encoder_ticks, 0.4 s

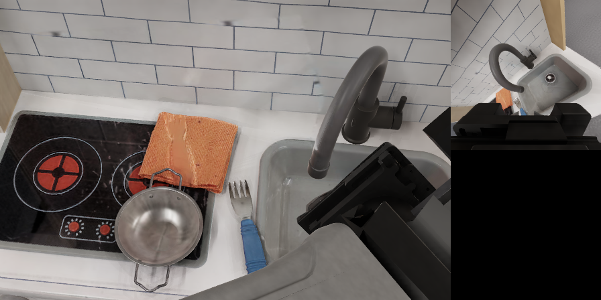R joints -51 99 67 -24 -38 2, 320 -231 108, 76 4 -64, -41 -75 -53, 34. Camera 74 -158 586, 55 5 -83, 10 -100 0
1463,3169,2809,1778,1612,2066,34

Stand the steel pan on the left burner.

1520,3046,2688,1762,1626,1913,34
